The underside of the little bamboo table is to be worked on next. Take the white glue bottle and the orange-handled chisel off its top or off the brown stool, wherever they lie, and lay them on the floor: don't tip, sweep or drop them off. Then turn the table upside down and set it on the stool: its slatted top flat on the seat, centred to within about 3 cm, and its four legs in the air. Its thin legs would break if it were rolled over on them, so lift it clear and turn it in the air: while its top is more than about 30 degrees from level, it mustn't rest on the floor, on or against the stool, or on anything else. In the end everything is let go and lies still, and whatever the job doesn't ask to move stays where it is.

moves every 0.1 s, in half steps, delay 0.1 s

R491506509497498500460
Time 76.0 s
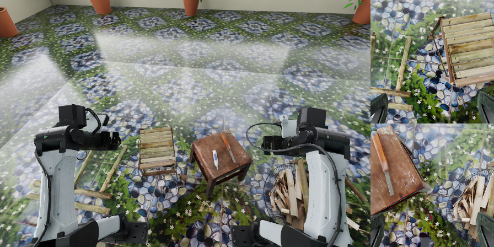C552 R581640332502590544600501493098 L413635340502587550600499497098

R484514516496496499460
R472524529493494500461
R465532539490492500481
R462536546490492500490
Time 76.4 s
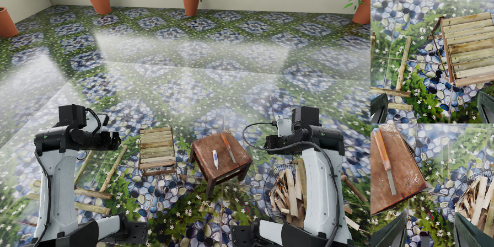C552 R577642334501591541600501497046 L413635340502587550600499497098

R462536549488492499500
R462534549491494499500
R462530549492494497500
R462526549495494496500
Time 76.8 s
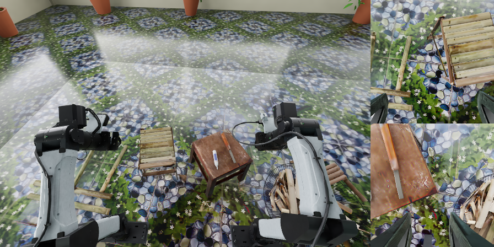C552 R570649341498594533600501503041 L413635340502587550600499497098

R464524550497494498500
R464522550497494498500
R464524550497494498500
R461524551497494498500
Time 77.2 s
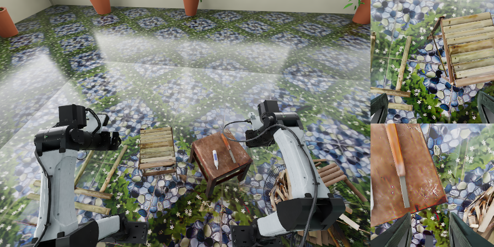C552 R565655346497596528600501507041 L413635340502587550600499497098

R459526550497492498500
R458524551497492498500
R458524551497492498500
R458522551496492499500
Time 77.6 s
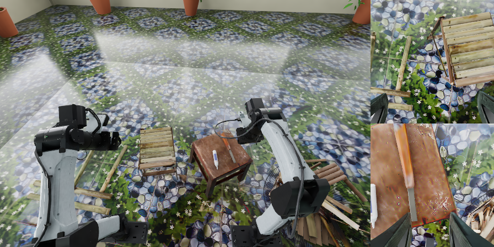C552 R558662354497597522599500513041 L413635340502587550600499497098

R457522550496492499500
R456524547494492498500
R455528542494492498500
R470520525494496498500
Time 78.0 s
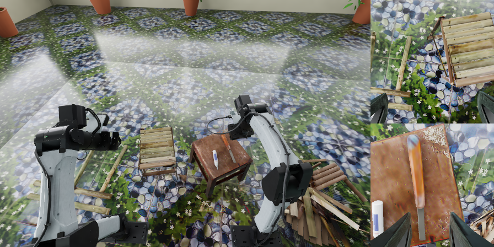C552 R551666362496598519598500518041 L413635340502587550600499497098

R478524516494496498500
R482522514
R481524516497496498500
R481520516
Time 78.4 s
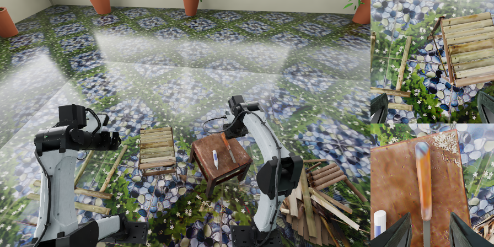C552 R548670365496599516598500520041 L413635340502587550600499497098

R485518514
R491516513
R493516510
R494524505
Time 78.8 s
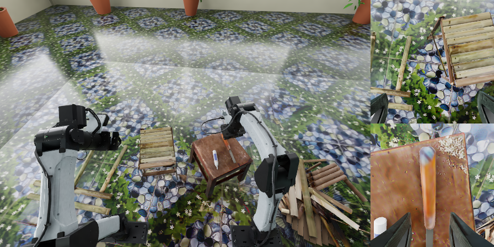C552 R546673367496599516598500522041 L413635340502587550600499497098

R493526503
R492524501
R492520504
R493516503
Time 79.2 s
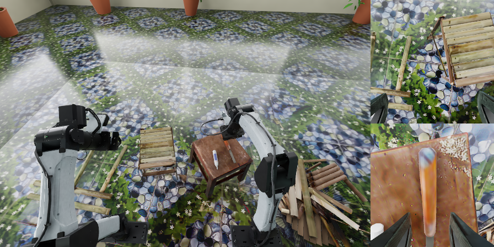C552 R546676367496599516598500522041 L413635340502587550600499497098

R494510501
R496508499
R497508498
R497506498
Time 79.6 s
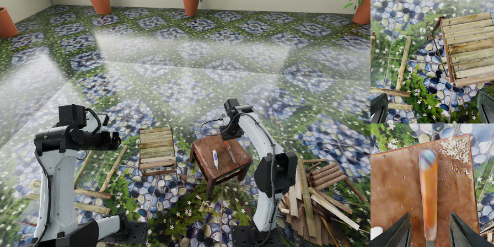C552 R545677367496599516598500522041 L413635340502587550600499497098

R497508498
R497506498
R497506498
R498504499
R500506500
R501504498
R500504500
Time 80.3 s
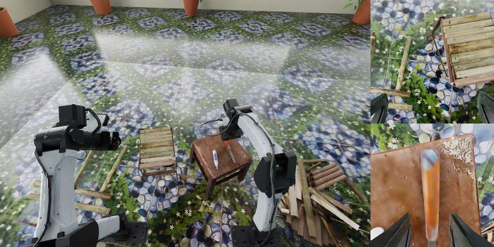C552 R545677367497599516598500522041 L413635340502587550600499497098

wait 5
R501504496
R502510494
R504514491
R503508492
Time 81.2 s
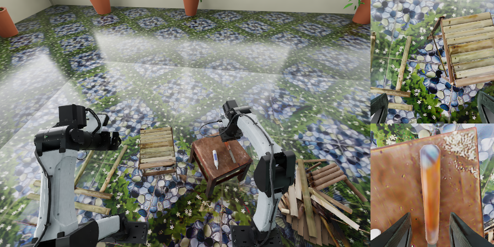C552 R545680366497599514598500522041 L413635340502587550600499497098

R502500497
R502494504509498501500
R501490506509498501500
R500488507510500503500
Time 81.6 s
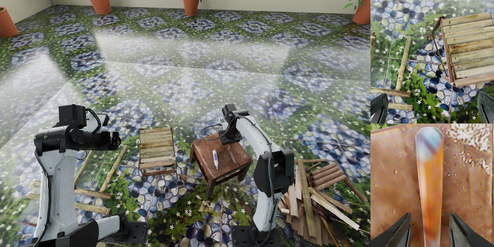C552 R545685365498599511598500522041 L413635340502587550600499497098

R501492506509500501500
R501494506509500501500
R501494506509498501500
R501500506509498501500
